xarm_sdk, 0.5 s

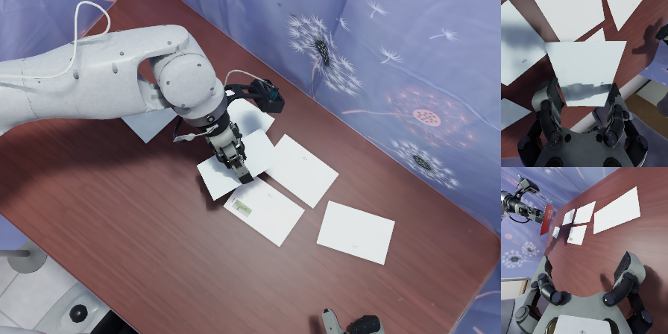R 340 -263 104, 66 66 -35, 27 -64 -72, 121. L 442 48 132, -11 -47 -87, -41 -78 47, 84. Camera 311 -64 956, 16 10 -98, 58 -81 1
right.set_servo_cartesian([340.3, -263.0, 103.7, -115.8, -37.0, -28.7])
right.set_gripper_position(850)
left.set_servo_cartesian([442.2, 48.0, 132.0, 151.6, -5.8, -24.3])
left.set_gripper_position(592)

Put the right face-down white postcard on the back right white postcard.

right.set_servo_cartesian([350.1, -259.2, 99.9, -125.3, -42.4, -19.5])
left.set_servo_cartesian([436.1, 57.2, 134.6, 150.3, -9.8, -26.1])
left.set_gripper_position(541)
